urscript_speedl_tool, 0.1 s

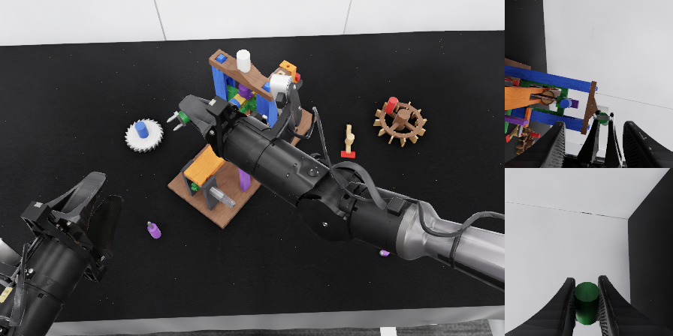R -83 444 320, -76 11 65, 19 98 6, 15. L -189 455 205, 33 15 93, -11 -97 19, 41. Camera 704, -2 88 47, 100 2 0

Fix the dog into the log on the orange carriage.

speedl(in_tool([0.068, -0.007, -0.019, 0.10, 0.12, -0.30]), a=5) # right
rq_move(255) # right
speedl(in_tool([0.003, 0.001, -0.009, 0.00, 0.00, 0.00]), a=5) # left
rq_move(150) # left
